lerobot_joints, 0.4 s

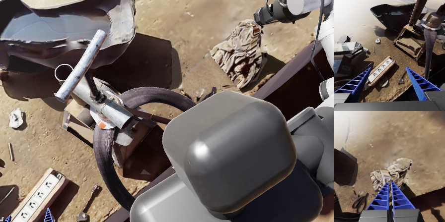R joints -14 -62 -13 -81 -67 75 -85, 414 -521 180, 47 4 -88, -22 -96 -16, 9. L joints 53 42 43 -125 108 48 145, 237 415 246, 75 -30 -59, -37 -93 1, 103. Camera 45 91 1168, 25 -16 -95, -53 -85 0
{"right_j1.pos": -13.7, "right_j2.pos": -61.9, "right_j3.pos": -12.5, "right_j4.pos": -81.4, "right_j5.pos": -66.8, "right_j6.pos": 75.1, "right_j7.pos": -85.1, "right_grip.pos": 9, "left_j1.pos": 52.9, "left_j2.pos": 42.1, "left_j3.pos": 43.4, "left_j4.pos": -125.1, "left_j5.pos": 108.1, "left_j6.pos": 48.3, "left_j7.pos": 145.4, "left_grip.pos": 100}

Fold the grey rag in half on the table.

{"right_j1.pos": -20.8, "right_j2.pos": -60.8, "right_j3.pos": -8.3, "right_j4.pos": -67.5, "right_j5.pos": -66.3, "right_j6.pos": 74.5, "right_j7.pos": -89.6, "right_grip.pos": 0, "left_j1.pos": 52.9, "left_j2.pos": 42.1, "left_j3.pos": 43.4, "left_j4.pos": -125.1, "left_j5.pos": 108.1, "left_j6.pos": 48.3, "left_j7.pos": 145.4, "left_grip.pos": 100}
